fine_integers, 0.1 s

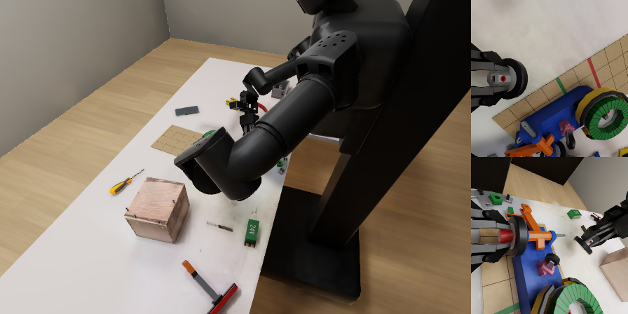R 246 -72 78, -28 74 -61, 86 -10 -50, 23. L 292 181 80, 5 -42 -91, -62 -73 30, 24. Camera 57 743 851, 21 -65 -73, -95 -31 0
24612,-7212,7787,-18304,-13051,-2821,2320,29227,18129,8018,25951,-8834,2624,2395

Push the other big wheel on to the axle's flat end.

24633,-7209,7793,-18315,-13050,-2801,0,28475,17776,7868,24517,-9891,3661,0
